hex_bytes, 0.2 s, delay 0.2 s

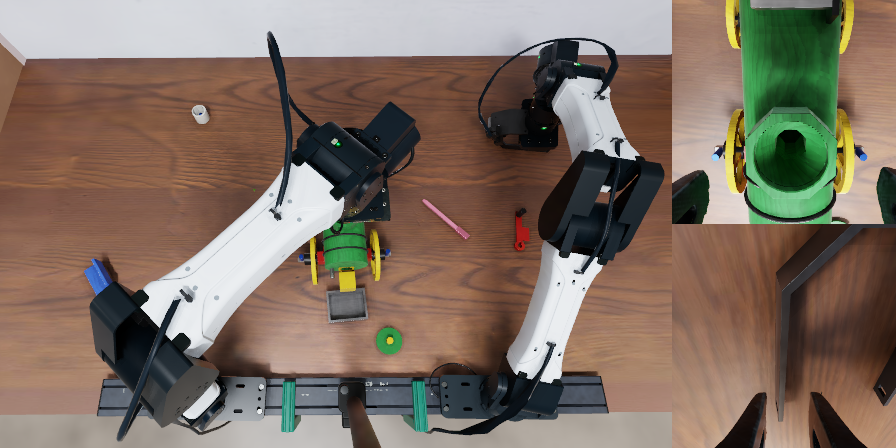R 422 747 460, 27 95 14, 10 -17 98, 17. L 10 583 238, -1 97 25, 100 -1 7, 80. Camera 794, 0 94 34, 100 0 0

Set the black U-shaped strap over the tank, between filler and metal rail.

8067FC830800800800D1A800800800800800800236
